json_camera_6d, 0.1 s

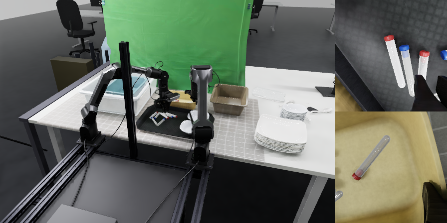R 183 -60 1532, 10 66 75, 89 27 -36, 8. L -12 -11 1449, 8 90 44, -78 33 -53, 18. Camera 774, 0 -87 -50
{"right": {"position": [0.183, -0.060, 1.532], "rotation": [0.444, -0.703, 0.555, 0.890, 0.275, -0.363], "gripper": 0.008}, "left": {"position": [-0.012, -0.011, 1.449], "rotation": [0.622, 0.295, -0.725, -0.778, 0.333, -0.532], "gripper": 0.018}}

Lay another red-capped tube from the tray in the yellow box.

{"right": {"position": [0.183, -0.060, 1.532], "rotation": [0.444, -0.703, 0.555, 0.890, 0.275, -0.363], "gripper": 0.002}, "left": {"position": [-0.011, 0.011, 1.456], "rotation": [0.610, 0.310, -0.729, -0.790, 0.312, -0.528], "gripper": 0.018}}
